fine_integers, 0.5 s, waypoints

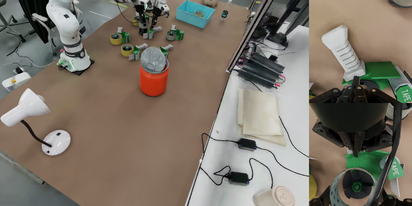R 184 84 95, 19 18 -96, 68 -73 0, 81. L 241 135 54, -19 -17 -97, 51 -86 5, 0. Camera 850 -1141 863, -22 54 -81, 89 45 6
18374,8400,9527,-28066,-11099,-3741,8070,24117,13514,5446,29019,7824,-3520,40

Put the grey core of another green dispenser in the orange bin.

18322,8178,11172,-28087,-11123,-3669,5782,24633,13993,7670,29028,7837,-3522,29
